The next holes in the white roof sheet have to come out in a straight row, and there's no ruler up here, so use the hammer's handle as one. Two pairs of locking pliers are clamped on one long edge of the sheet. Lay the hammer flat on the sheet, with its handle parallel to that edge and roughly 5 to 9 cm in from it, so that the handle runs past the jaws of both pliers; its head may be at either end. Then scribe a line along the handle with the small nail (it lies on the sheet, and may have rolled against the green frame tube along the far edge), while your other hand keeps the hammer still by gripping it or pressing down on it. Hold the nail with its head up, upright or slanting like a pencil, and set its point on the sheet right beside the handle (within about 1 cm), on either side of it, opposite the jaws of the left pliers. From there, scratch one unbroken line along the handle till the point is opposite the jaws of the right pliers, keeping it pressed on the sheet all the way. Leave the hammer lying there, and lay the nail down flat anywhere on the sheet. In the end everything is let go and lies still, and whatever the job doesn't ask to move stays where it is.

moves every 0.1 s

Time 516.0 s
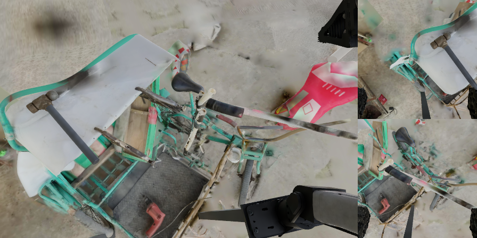C565 R583562322492587548598498519094 L408564292491588547599502516094

R491508505501498500460
R481515510502497499460
R473523515501495499466
R472522519502496500485
R476520523503497500492
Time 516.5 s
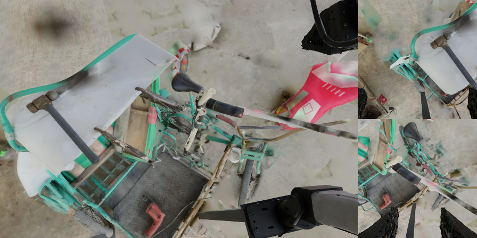C565 R574571325488589544596499528041 L408564292491588547599502516094

R475522524503497500500
R472526525502496500500
R471525524502496500500
R470524524503496500500
R469523524503496500500
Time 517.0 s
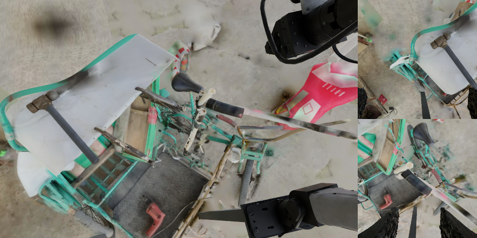C565 R562582332484590541593500537041 L408564292491588547599502516094

R471521521504496500500
R471522522504496500500
R470523521504496501500
R471521521503496501500
R469522520503495501500
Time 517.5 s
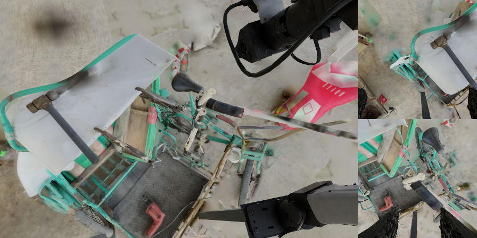C565 R550592337480589540589499545041 L408564292491588547599502516094

R467522520503494501500
R468522518503493501500
R465522519503492502500
R463521520503491503500
R464518519504491503500
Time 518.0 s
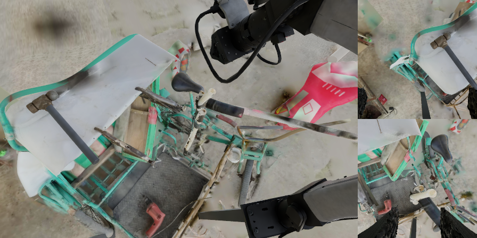C565 R538601343476589539585499553041 L408564292491588547599502516094

R460516520504489504500
R458512522505488505500
R458509522506489505500
R455506524506489505500
R454504526507489506500
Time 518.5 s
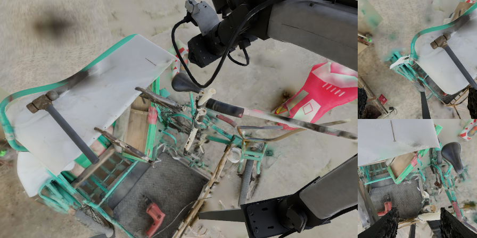C565 R527610348472589537579500561041 L408564292491588547599502516094

R456503525507489506500
R458509523506489505500
R457512522505489504500
R458511521505490504500
R458513520504490504500
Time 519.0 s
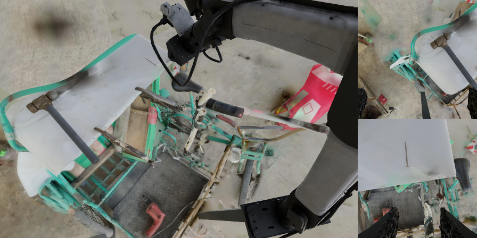C565 R513619356466587535572500569041 L408564292491588547599502516094

R458514519504489504500
R461512519504490504500
R463514517504491504500
R467514515503492504500
R469512514503492504500
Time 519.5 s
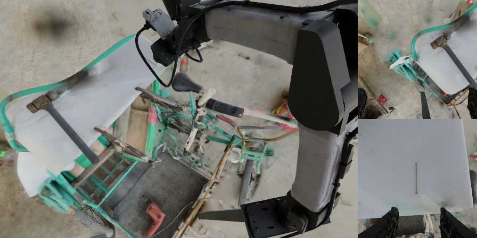C565 R503628361462586533566500575041 L408564292491588547599502516094

R474512512503494504500
R479510509503495503500
R482508508503496503500
R483506508503496503500
R484503508503497503500
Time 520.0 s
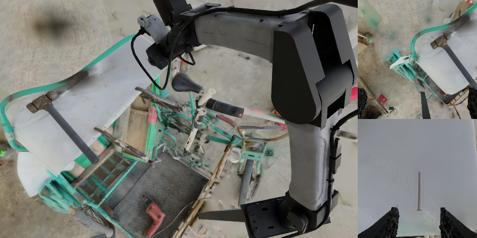C565 R500633363461586533564500577041 L408564292491588547599502516094

R489498506502498503500
R492495504502499502500
R496493503
R498492503501500501500
R498493502
R498493503
R498493502
R498492502
R497493502
R498493502
R498493502
R498492503
R498492503
R497493502
R497492502
R497492502
R498493503
R498493502
R498492503
R497493502
R498493502
R498493502
R498492503
R498493502
R498493502
R497493502
R498492503
R498493503
R498493503
R497495503
R496498503
R496501504
R495504505
R495507505
R495508505501501501500
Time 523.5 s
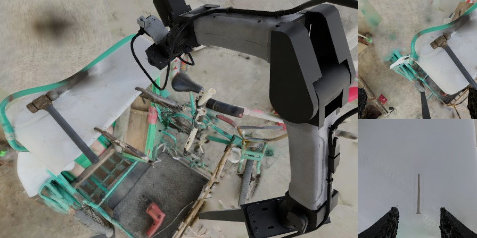C565 R499634363461586533564500577041 L408564292491588547599502516094

R493510506
R492511507501501501500
R492509507
R491507508
R489504509503502502500
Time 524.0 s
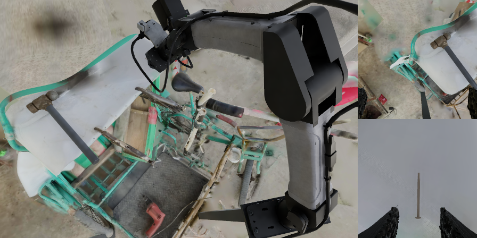C565 R499638363462587532564500577041 L408564292491588547599502516094

R488501510503502503500
R488503509503501503500
R489505508503501502500
R489505508
R491506505501501501500
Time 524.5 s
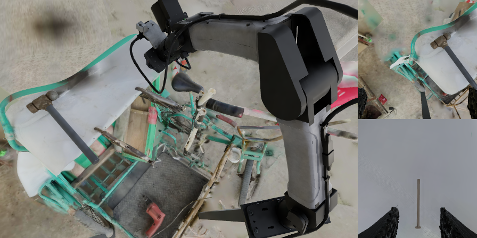C565 R498639364461586533565500576041 L408564292491588547599502516094

R493506504
R495507503500501500500
R496508502
R497510501499501499500
R498513499498501498500
R499515498498501498500
R500517497497501497500
R501519496497501497500
R502522495496501496500
R500500500500500500500
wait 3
R500501500500500500460
R500501500500500500460
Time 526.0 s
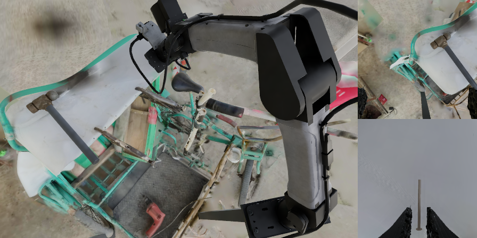C565 R498640364461586533565500576010 L408564292491588547599502516094

R500501500500500500484
hold
hold
hold
hold
R500503500
R499504501
R499506501
R500500500
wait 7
R497478500501500501498
R494457501502499502498
R481458493501496501498
R468461486501492501498
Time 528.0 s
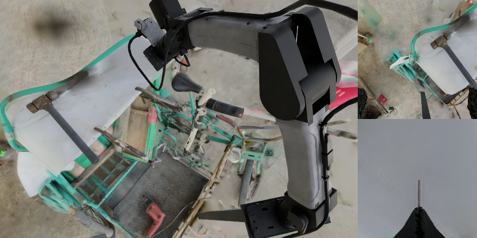C565 R497637364461586532564501577003 L408564292491588547599502516094

R467469483501492501498
R466485477499490500498
R469498477497490499498
R468506478497490499498
R464512476496488498498
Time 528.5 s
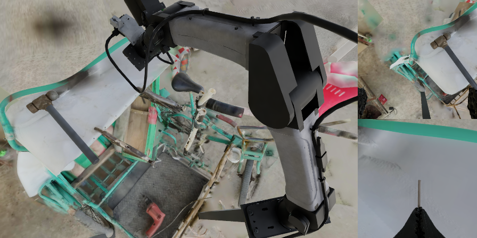C565 R482631358456585529555500583003 L408564292491588547599502516094

R461516472496487498498
R463513473496488498498
R463509473496488499498
R462506474497488500498
R469504479497490500498
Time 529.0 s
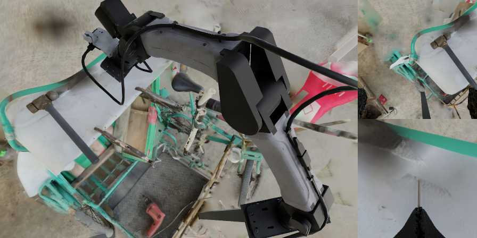C565 R467635350454586522544500590003 L408564292491588547599502516094

R471507478497490500498
R472510479497490500498
R479509483497492500498
R483513485498493500498
R486515487498494501498
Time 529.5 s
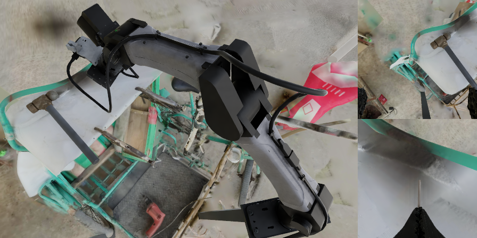C565 R459639345452586518537501593003 L408564292491588547599502516094

R488512491499495502498
R491513494499495502498
R492513495500496502498
R494516495499497502498
R497508498499498501498
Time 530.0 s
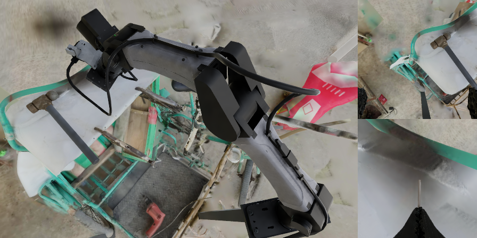C565 R458641345451586518536501593003 L408564292491588547599502516094

R501500500499500500498
R502500499
R502501499
R501501498
R501501498
R501501498
R501501498
R501501498
R501501498
R501501498
R501501498
R501501498
R501501498
R501501498
R501501498
R501501498
R501501498
R501501498
R501501498
R501501498
R501501498
R501501498
R501501498
R501501498
R501501498
hold
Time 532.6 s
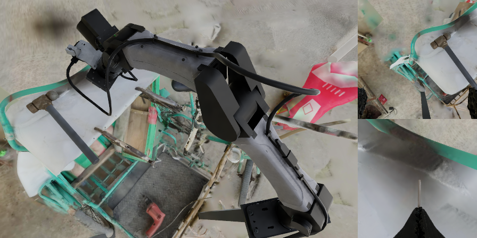C565 R457641345451585518536501593002 L408564292491588547599502516094

hold
R500500499500500500522 L505511504499496500460
R500500499500500500522 L510523508498492499460
R501486500500500501516 L514534511495489498478
R501471503501501502500 L512534512495487499500
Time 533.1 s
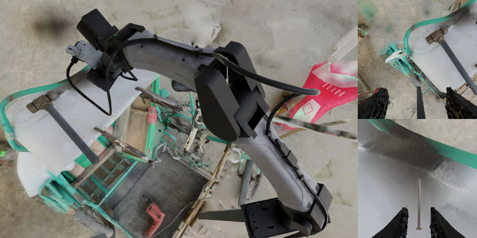C565 R458641344452586517536501593024 L413573294492591541598500519054

R501456505502501502500 L508530514496485499500
R509451507503503502500 L508534515496484499500
R516447512504505503500 L510538516494484499500
R525451514503507502500 L511539514494484499500
R534451517503509502500 L511537514495484499500
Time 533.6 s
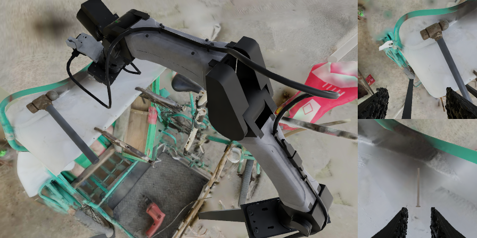C565 R462633344454588516538503593024 L420587299490595531595499532054

R538453518503511501500 L511538513495483499500
R537458515503510501500 L511535512496484499500
R536457515504510501500 L513536512495484499500
R537457514505510501500 L513537511495484499500
R534457514505510502500 L512535510495485499500
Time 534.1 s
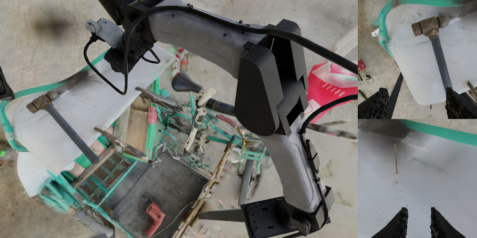C565 R474625347457589518545504589024 L426600304490597523589499546054

R535455515505510502500 L513537509494485499500
R536453516506510502500 L515538509494484499500
R535456515505509501500 L515536508494486499500
R537455515506510501500 L515538506494486498500
R538453515506510502500 L515538505494486497500
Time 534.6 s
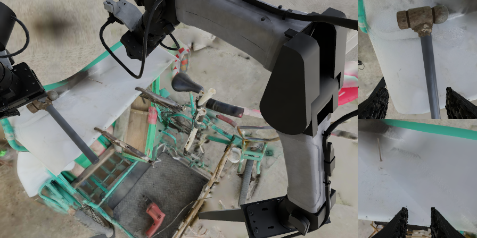C565 R485615351459589522553503585024 L433614308491598515581499559054

R536455513506510502500 L515536504494487497500
R536452514506510502500 L515535502494489497500
R536451514506509502500 L514534501494491496500
R535452513506509502500 L512532499494492496500
R535447515508509502500 L508531497495494497500
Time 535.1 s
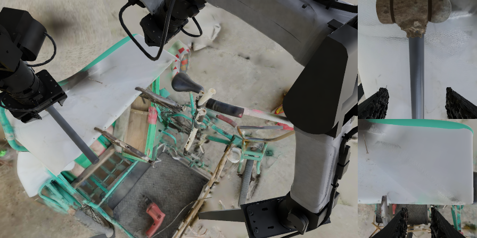C565 R497606354462589525560504580024 L437626312492599509573500568054

R535439516510509503500 L504529496496496498500
R531439515511508504500 L502525494496498499500
R533441514510508503500 L500511496498499500500
R532447512509507502500 L498500497499500501500
R528454510508506501500 L498495497
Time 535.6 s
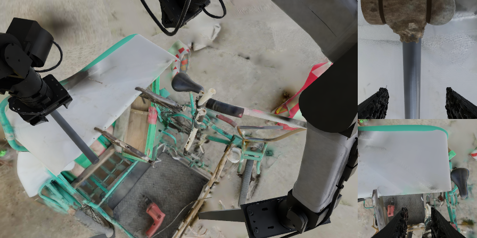C565 R509594359463588530567503574024 L438632313493599509571499570054

R527458507508505501500 L498495495
R524460506508504501500 L498495495
R521461506508504501500 L499496495
R514466506508503501500 L499496495
R508473505508501501500 L499495495
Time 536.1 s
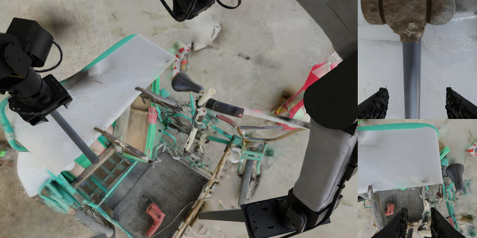C565 R514590360464588531570503572024 L438632313493599509571499570054

R505480504507500501500 L498495495
R503484505507500501500 L499496495
R502486505506500501500 L499496495
R501489505506500501500 L499495495
R501489506506500501500 L498495495
R501489505506500501500 L499496495
R501489505506500501500 L499496495
R501489505506500501500 L499496495
R501489505506500501500 L498495495
R501489505506500501500 L498495495
R501489505506500501500 L499496495
R501488505506500501500 L499496495
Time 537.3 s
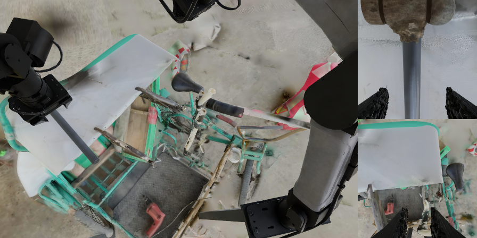C565 R514590360465588531569503572024 L438632313493599509571499570054

R500486505506500502500 L499496495
R500488504505501502500 L499496495
R501492503503501501500 L499496495
R501495503 L499495495
R501495503 L499496496
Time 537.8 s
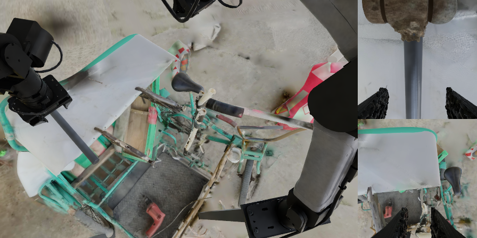C565 R514588361463587533569501572024 L438632313492599509571499570054

R501495503 L499496497
R501495503 L499495498
R501495503 L499495499
R501495503 L499495499
R501495503 L500495499
R501495502 L500495499
R501495502 L500495500
R500495502 L499495500
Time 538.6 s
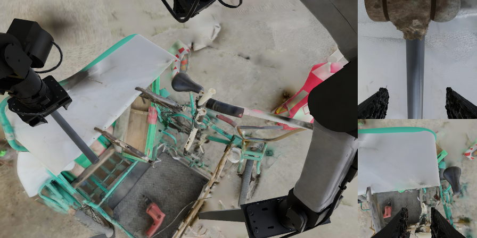C565 R514588361464587533569501572024 L438632312492599508571500570054

R500495502 L499495499
R500495502 L499496499
R500495502 L499496499
R500495502 L499496499
R500495502 L500496499
R500495502 L499499499
R500495502 L499502499
R500495502 L499504499
R500496501 L499507499
R500497501 L499510498
R500497501 L498513498499500500500
R500497501 L498514497
